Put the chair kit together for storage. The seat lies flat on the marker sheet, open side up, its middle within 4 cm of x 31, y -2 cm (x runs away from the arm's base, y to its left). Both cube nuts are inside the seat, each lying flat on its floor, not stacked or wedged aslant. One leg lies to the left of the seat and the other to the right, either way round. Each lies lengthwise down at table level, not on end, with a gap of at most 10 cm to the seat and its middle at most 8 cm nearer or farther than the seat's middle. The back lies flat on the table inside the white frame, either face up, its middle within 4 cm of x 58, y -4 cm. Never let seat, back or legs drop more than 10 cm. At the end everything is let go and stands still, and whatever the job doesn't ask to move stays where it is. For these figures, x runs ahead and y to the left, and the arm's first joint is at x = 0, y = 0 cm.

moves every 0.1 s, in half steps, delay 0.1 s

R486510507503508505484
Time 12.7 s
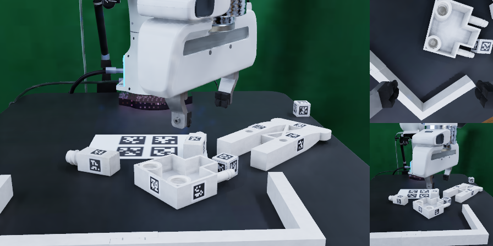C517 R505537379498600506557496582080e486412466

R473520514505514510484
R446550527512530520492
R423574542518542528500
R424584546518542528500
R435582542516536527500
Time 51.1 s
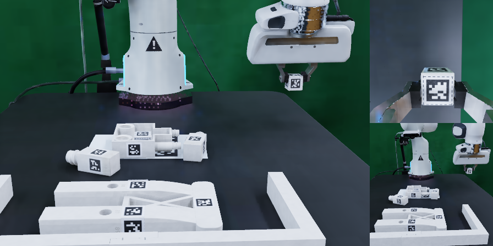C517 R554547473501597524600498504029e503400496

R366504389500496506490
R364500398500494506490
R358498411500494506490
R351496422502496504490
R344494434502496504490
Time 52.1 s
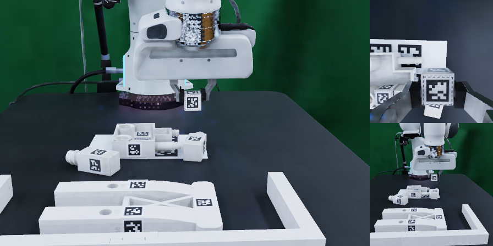C517 R500548440501597523600498504029e487400488

R381522486502496504490
R420538493503496505490
R461538496503494505490
R483536496503494505490
R487528494502494504490
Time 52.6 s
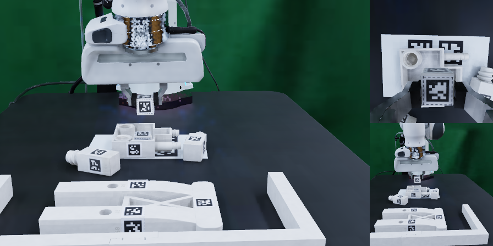C517 R483549438501597523600498504029e482401486

R489522491502496504490
R489516488502496504490
R489514488
R488514490
R491512492
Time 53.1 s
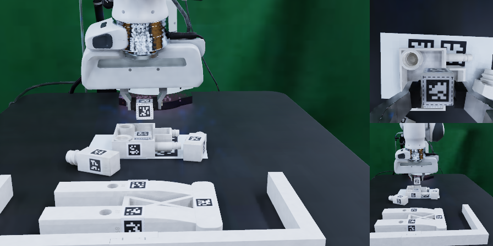C517 R482551438500597524600499506029e482402484

R494508498
R498504499
hold
R504496501
R504496501
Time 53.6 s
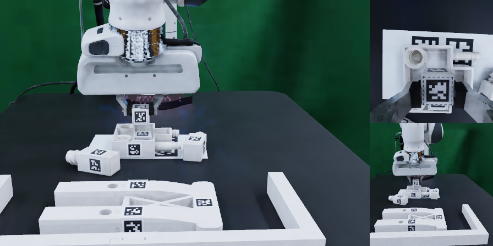C517 R481553437499597525600500507029e482403481

R504496501
R503496503
R502496501
R500496503
R500496503
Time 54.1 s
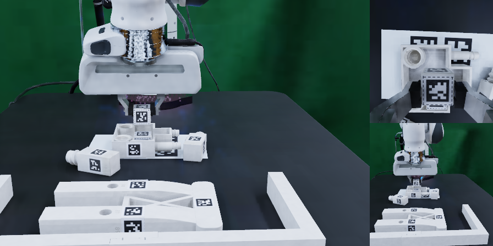C517 R481553437498597525600500506029e482403481

R500496503
R497506500
R495518496498502499490
R495530496
R496544499
R497554503
R497558503
R497554500
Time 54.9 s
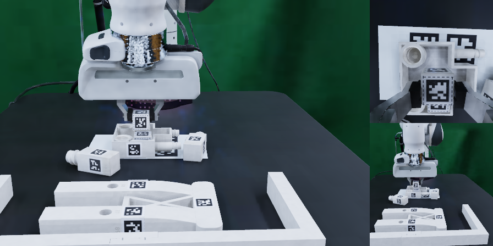C517 R481556437498597523600501506029e483405477

R498546496
R500534494
R501524493
R501516496
R501514496
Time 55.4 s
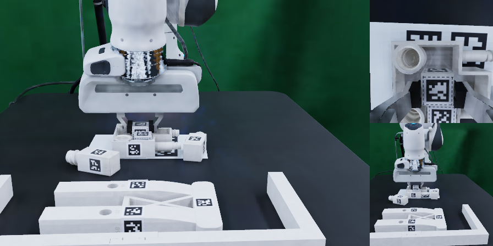C517 R480561437498597523600501506029e483408472

R503512497
R503512497
R501512498
R501510498
R501508498
R498504499
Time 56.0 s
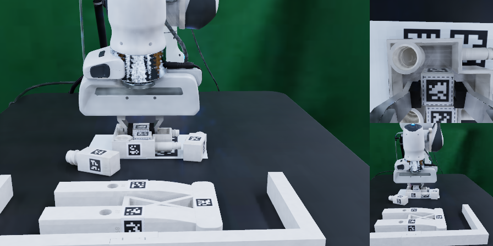C517 R481563437499597524600500505029e483409470

hold
hold
hold
hold
hold
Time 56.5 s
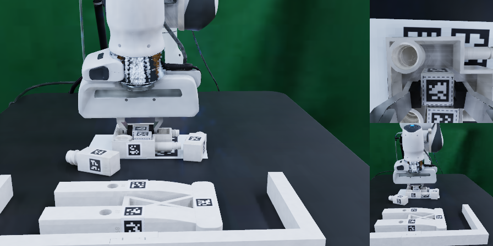C517 R480563437499597524600500505029e483410470

R502498501500500500514
R502498501500500500510
R502498501500500500507
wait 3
R500476503
R500452503
R507424495499502502500
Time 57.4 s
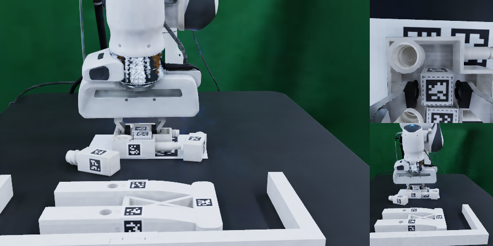C517 R481563436499597524600500505038e483409471

R512398492497504500500
R553400487486516501506
R591412485475528502506
R621452500471536504500
R633488510468538504500
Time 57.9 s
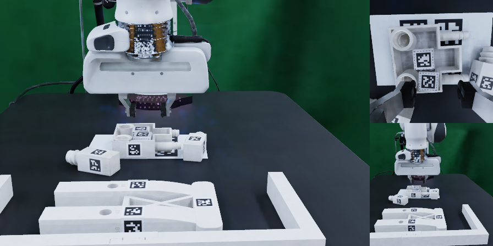C517 R487551430501599516600499498043e484403481

R611512518472532505500
R584524518479528503500
R545522515489518504500
R515516507495512503500
R497508503497506503500
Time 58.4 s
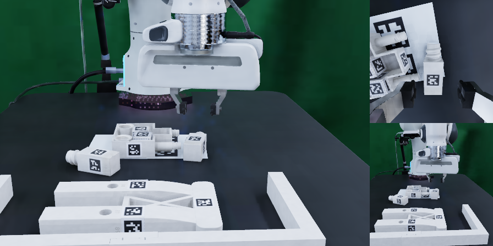C517 R506552432501600501598499482043e491403482

R493502499
R496500502
hold
hold
R502500504
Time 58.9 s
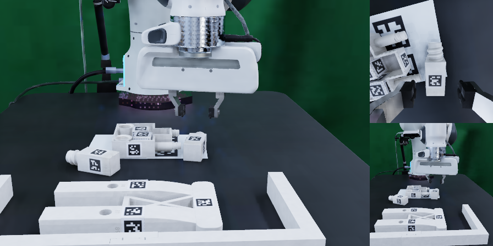C517 R505552431500600500598500480043e492404481

R502500504
R502500504
hold
hold
hold
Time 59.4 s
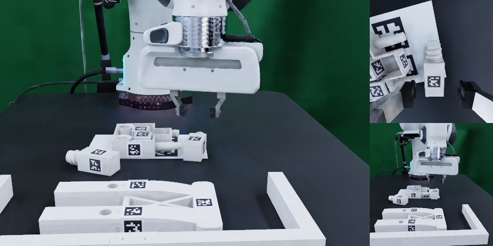C517 R506552432500600500598500480043e492404481

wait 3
R497514500
R499530502500498500500
R497542503
R499552502
R498542499
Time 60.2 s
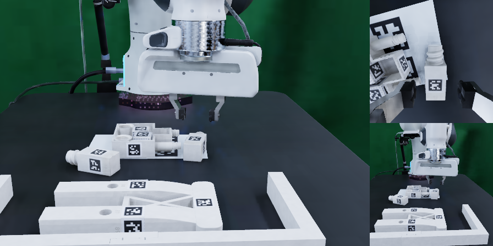C517 R505555433500600499598500480043e493405479

R501530496
R503516490
R504508485
R506504484
R504504485
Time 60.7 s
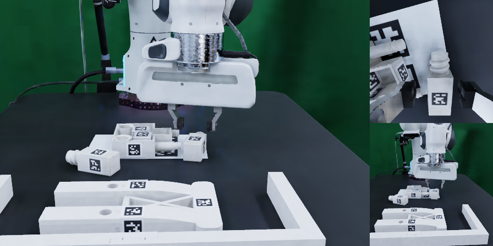C517 R505559434499600500598501480043e495408474

R505504488
R502506494
R498506499
R497504500
R497510500
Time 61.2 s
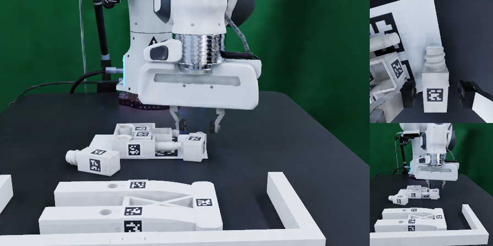C517 R505560432500600499598500480043e495409473

R499516502
R499524502
R502530501
R501532498
R501532498
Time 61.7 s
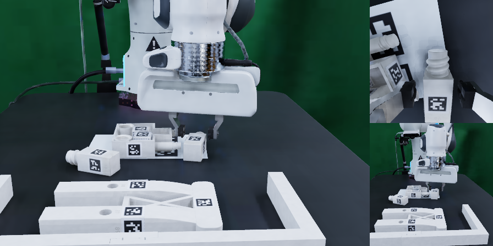C517 R505563433500600501598501481043e495411470

R500522497
R500512497
R500504497496500499460
R500498497496500499460
R501496498496500499471
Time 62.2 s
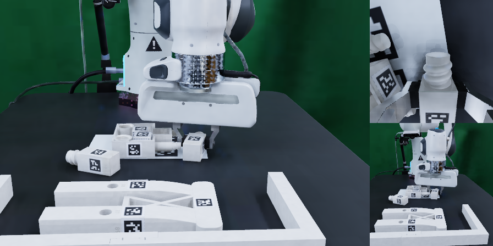C517 R505567432500600502598501481030e496414466

R500496500497500500471
R500496503497500500471
R498474509
R496450515
R498418514500498500490
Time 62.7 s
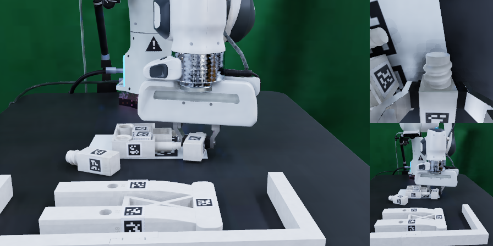C517 R505566431500600500598500481030e496413467

R503390515
R521394510502480501490
R536410504502464501490
R537470505502464501490
R529528506503470503490
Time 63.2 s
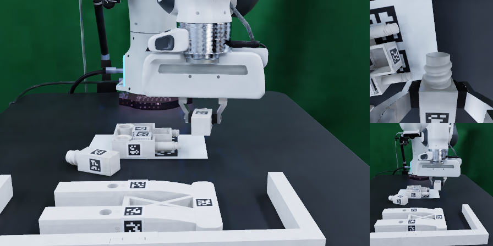C517 R509554430501600499600499490030e494406477

R515560510503482503490
R509574505503488503490
R507560498503494503490
R508540494
R509520489
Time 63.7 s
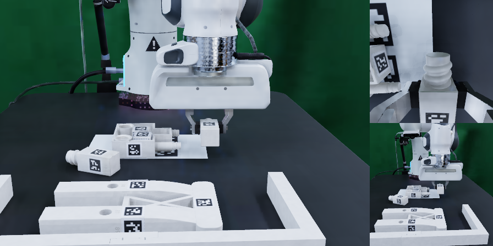C517 R510561432500600500600500499030e496410472

R509504489
R508498491
R507496495
R504498498
hold
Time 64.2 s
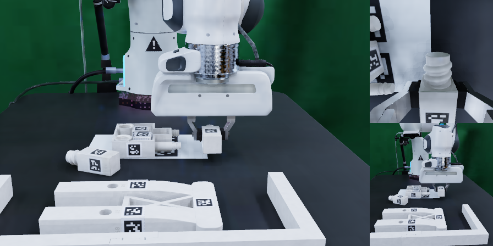C517 R511563431500600500600500501030e497412469

hold
hold
hold
hold
hold
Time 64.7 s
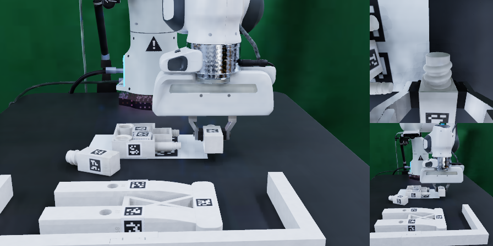C517 R512563431500600500600500501030e498412470

hold
hold
hold
hold
R500504500
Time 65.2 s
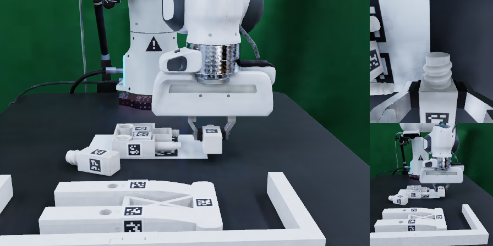C517 R511563431500600501600500501030e498412469

R500508500
R500512500
R500518500
R500522500
R501524498
R501524498
R503522497
R503518497496500499514
R503516497496500499514
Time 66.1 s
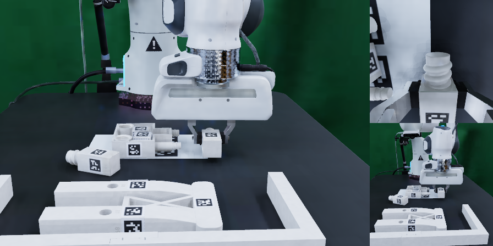C517 R511565431499600502600501501030e498413468

R503514497496500499512
R501512498
R500512497
R500510497
R498508499
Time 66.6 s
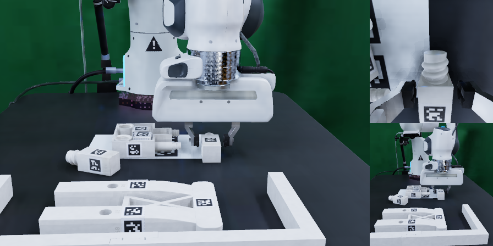C517 R511566431500600501600500501042e499414467

R499478504
R498446509
R490408502500492500500
R483376501500486500500
R448374487502458501515
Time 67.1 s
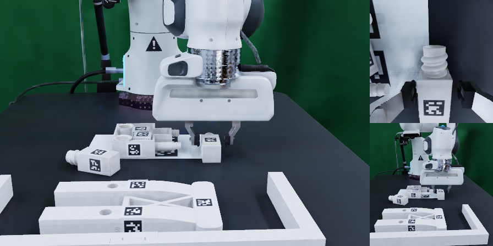C517 R512563429500600500600500501042e498412469

R413386476501432498515
R377416466503412500508
R356444462503402500500
R356472460503396500500
R366488455503392500500
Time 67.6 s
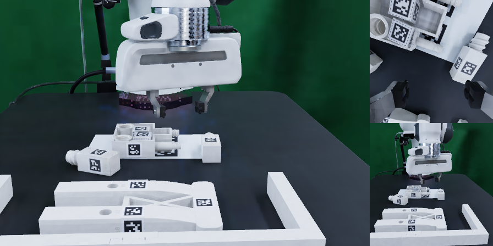C517 R495549421500600499590501544058e486404480

R381506452504396501500
R392524448504400501500
R415532455506418500500
R434536463506434500500
R465526476505458497500
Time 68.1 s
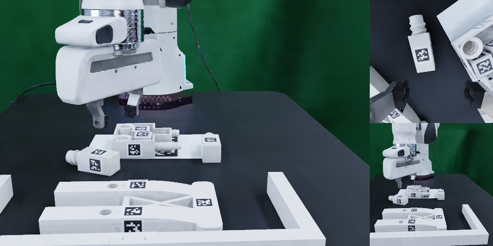C517 R472550412499600498549502587058e476406476

R486514486504476498500
R500502494503486497500
R503494497501490498500
R502490501501492498500
R499490502501492498500
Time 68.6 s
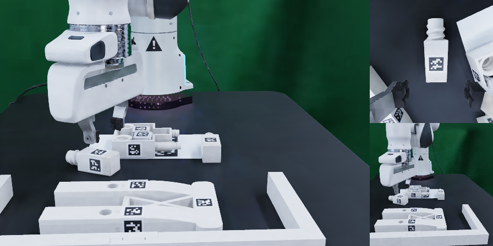C517 R470554410500600499538501592058e473409471

R496490502
R495490503
R495490503
R497492503
R500492503
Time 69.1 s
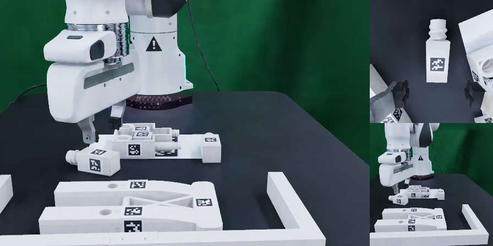C517 R469553410500600500535500594058e472409472

R503494503
R503496503
R503498503
R502500504
R502502504
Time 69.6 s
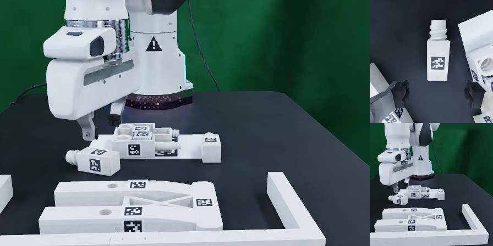C517 R469552410500600500535500594058e472408472

R502502504
R502502504
R502502504
R502502504
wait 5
R500516494
R498534493500504500500
R498560493
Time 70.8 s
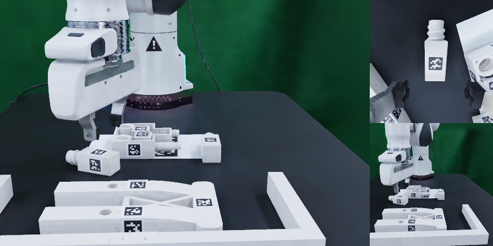C517 R469553410500600500535500594058e472409472

R496586492
R498592490
R498590487
R496568483
R494546479
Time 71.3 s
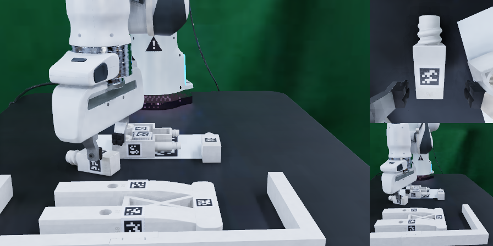C517 R470562412501600501536499593058e471414465

R494528479499502502460
R494518479499502502460
R494514482499502502460
R494516485499502502470
R495516488499500502470
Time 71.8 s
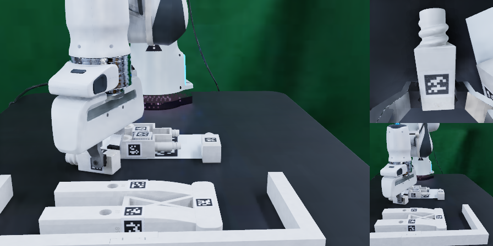C517 R470565411500600501537499593031e471416462

R498516490500500500470
R500488500
R502460507
R499426510500506500490
R497392513501512498490
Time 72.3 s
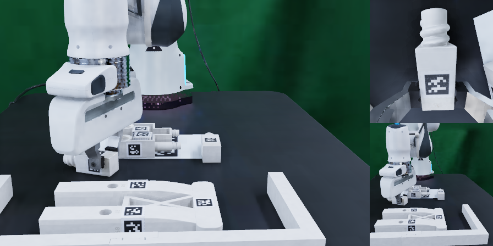C517 R469564409500600500537501593030e471416463

R487390525501538498490
R476402540501562498490
R467432558501584498490
R464458567503596497490
R462474570504602495490
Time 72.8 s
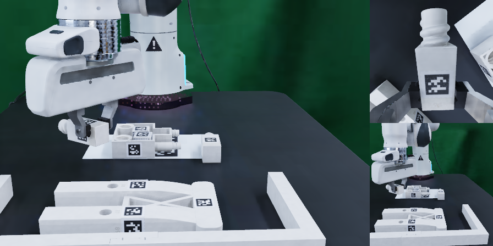C517 R465552409499600498564502577030e473408472

R464480567503604497490
R467482564503604497490
R470482561500604497490
R480512551498582499490
R488542542497562497490
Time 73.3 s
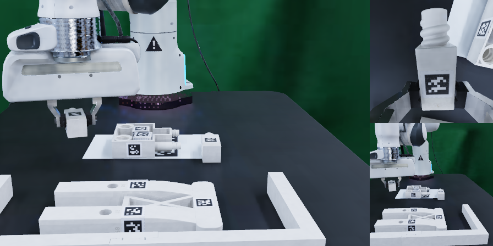C517 R456552418499600501598501522030e473407474

R499562533497536497490
R502574525500520497490
R504558517500510497490
R504536508500506497490
R502512501500506497490
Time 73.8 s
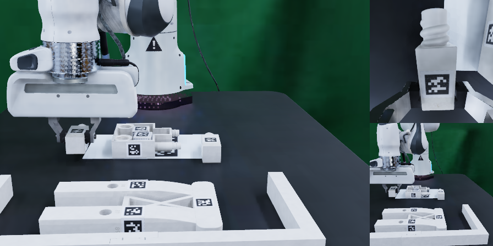C517 R455562423498600501600502503030e472412468

R501496498498506496490
R501490498498504496490
R504490501498504496490
R503490503
R502490504
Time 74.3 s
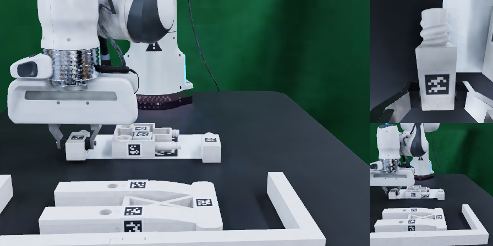C517 R456564422499600501600501501030e471414465

R499490504
R499490504
R500492506
R502496507
R505498510
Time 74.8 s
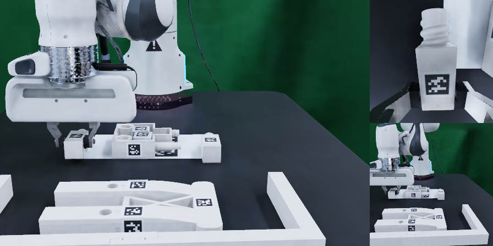C517 R455563421500600499600500501030e470413466

R504500511
R502500507
hold
hold
hold
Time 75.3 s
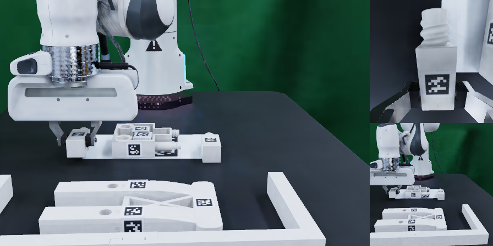C517 R456563423500600500600500501030e470413467

hold
R500504500
R500508500
R500512500
R500516500
R500518500
R498520499
R498518499500500500514
R497518497500500500514
R497518497500500500512
R498518499
R498518496
R498516493
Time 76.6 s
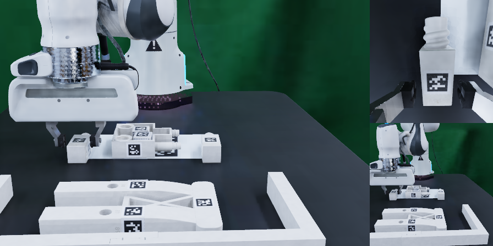C517 R456563423501600501600499501043e470413466

R498510490
R498478493
R500446500
R501408493
R502376491
